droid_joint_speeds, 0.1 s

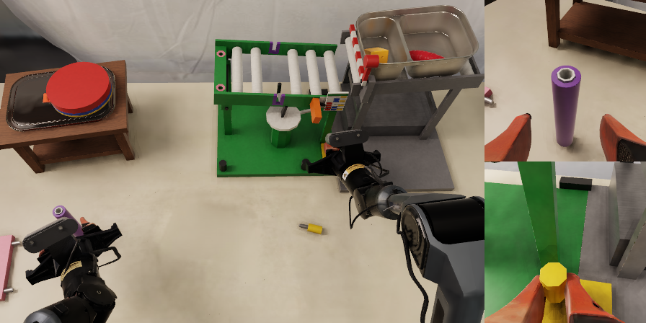R joints 8 124 -57 -7 -33 6, 509 -227 49, 85 15 -50, 17 -99 -1, 16. L joints -32 81 -18 -89 -52 39, 280 310 127, 74 46 -50, 52 -85 0, 51. Camera -2 -8 849, 51 -1 -86, -2 -100 0

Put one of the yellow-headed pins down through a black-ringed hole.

[0.01, 0.02, -0.03, 0.01, 0.01, 0.00, 1.00, 0.00, 0.00, 0.00, 0.00, 0.00, 0.00, 0.50]
